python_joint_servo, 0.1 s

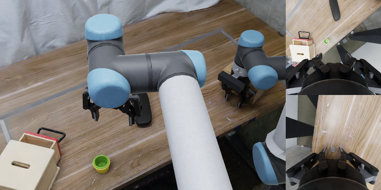R joints -204 -86 140 -144 -90 -128, 385 -273 26, 0 1 -100, 97 24 0, 44. L joints -204 -116 117 -90 -91 17, 329 245 295, -2 0 -100, -66 -75 2, 85. Camera -208 477 1013, 59 -35 -73, -51 -86 0
right.servo_j([-3.559, -1.493, 2.443, -2.518, -1.568, -2.227])
right.gripper.move(0.044)
left.servo_j([-3.560, -2.016, 2.037, -1.569, -1.585, 0.299])
left.gripper.move(0.085)

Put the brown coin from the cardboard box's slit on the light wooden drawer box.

right.servo_j([-3.559, -1.485, 2.446, -2.529, -1.568, -2.227])
right.gripper.move(0.045)
